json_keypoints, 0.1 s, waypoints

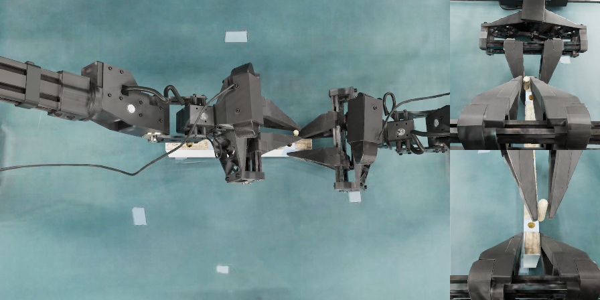R 3 -107 43, -1 91 -42, 100 1 -1, 16. L 10 -92 91, 2 -89 -46, -100 -3 1, 6. Camera -170 3 809, 21 0 -98, 0 -100 0
{"right": {"points": [4.0, -215.9, 92.7, -15.1, -106.8, 42.9, 20.9, -106.6, 42.7]}, "left": {"points": [7.9, 15.1, 145.9, -2.7, -92.0, 91.1, 23.6, -91.3, 90.9]}}

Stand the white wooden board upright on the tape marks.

{"right": {"points": [3.9, -216.3, 92.6, -7.2, -107.5, 42.0, 12.8, -107.4, 41.9]}, "left": {"points": [6.0, 16.6, 142.7, -1.6, -90.0, 87.3, 18.4, -89.5, 87.1]}}
